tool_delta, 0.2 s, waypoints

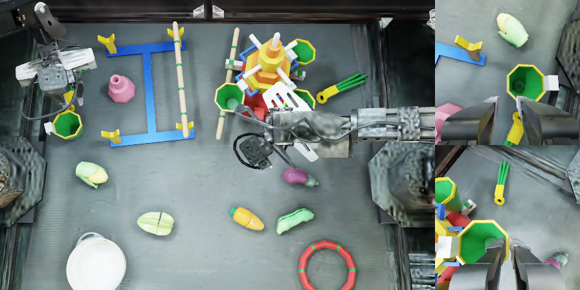R 185 747 260, 36 85 37, 56 12 -82, 3. L -311 809 311, 7 86 -50, -94 -12 -33, 19. Camera 908, 0 97 26, 100 0 0

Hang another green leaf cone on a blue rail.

R497501505497498498497 L501501502499501500501
